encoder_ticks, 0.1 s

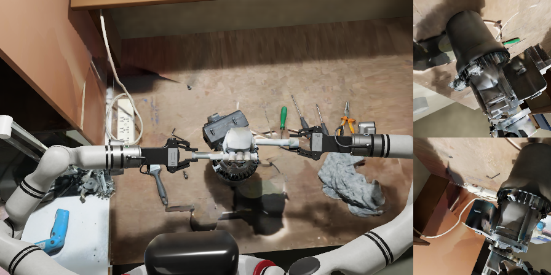R joints 30 49 -124 -33 -7 -109 232, 339 -281 303, 23 94 -25, -90 11 -42, 27. L joints -41 -63 108 95 42 54 -274, 326 -9 303, 5 -94 -33, 91 -10 41, 21. Camera 63 -39 1130, 35 -1 -94, -8 -100 -2
2394,2610,637,1667,1970,807,4683,27,1578,1326,3281,3133,2530,2661,-1068,21

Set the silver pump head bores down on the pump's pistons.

2394,2617,634,1671,1966,808,4682,0,1581,1320,3285,3135,2535,2656,-1064,0
